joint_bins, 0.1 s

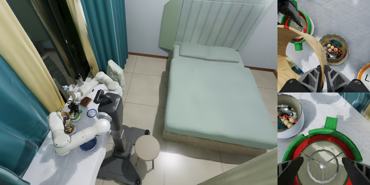R joints -16 -45 -4 -92 70 41 7, 491 -65 85, 31 45 -84, 82 -58 -1, 68. L joints -28 -43 34 -102 -14 -4 -56, 456 120 216, 19 -24 -95, -58 75 -31, 3. Camera -374 658 1519, 10 -62 -78, -99 -16 0

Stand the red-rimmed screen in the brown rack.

128 128 128 128 128 128 128 211 128 128 128 128 128 128 128 0
